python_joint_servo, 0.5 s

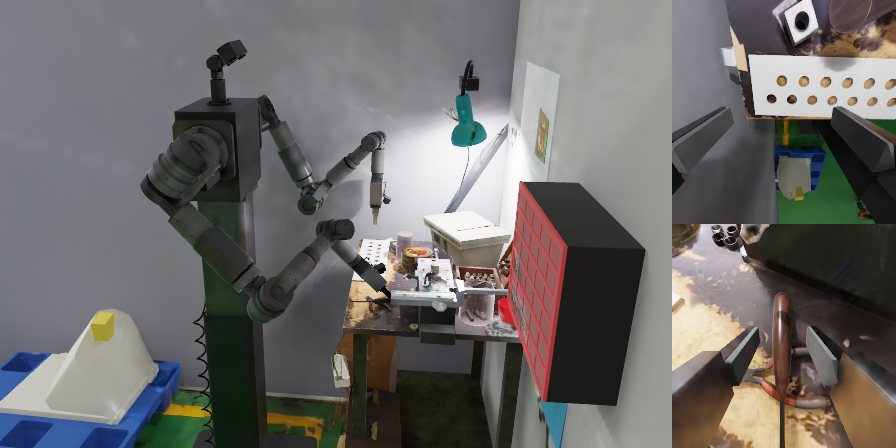R joints 138 -79 -142 -92 27 76 28, 497 -59 51, 57 32 -76, 48 -88 -1, 39. L joints -116 -87 106 -110 -13 135 -22, 449 422 120, -1 1 -100, -1 -100 -1, 80. Camera 516 -1714 871, -10 93 -34, 99 10 0
right.servo_j([2.403, -1.383, -2.486, -1.609, 0.470, 1.323, 0.487])
right.gripper.move(0.039)
left.servo_j([-2.017, -1.516, 1.847, -1.927, -0.223, 2.352, -0.379])
left.gripper.move(0.080)

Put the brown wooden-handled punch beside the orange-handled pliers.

right.servo_j([2.406, -1.400, -2.500, -1.553, 0.461, 1.282, 0.480])
right.gripper.move(0.038)
